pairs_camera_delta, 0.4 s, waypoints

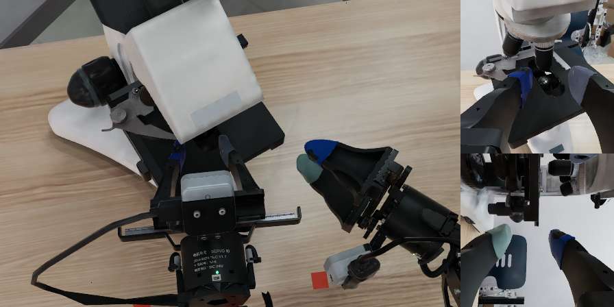R 82 3 706, -83 -52 22, 0 -39 -92, 39. L -28 -9 655, -11 -89 45, 99 -9 5, 34. Camera 824, 0 -39 -92

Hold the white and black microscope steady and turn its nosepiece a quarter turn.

R: position x=-37 y=-20 z=+6 rotation rx=+0.0 ry=-0.1 rz=+0.4 grip=-1 | L: position x=-4 y=-5 z=+6 rotation rx=+0.1 ry=-0.2 rz=-0.5 grip=-1
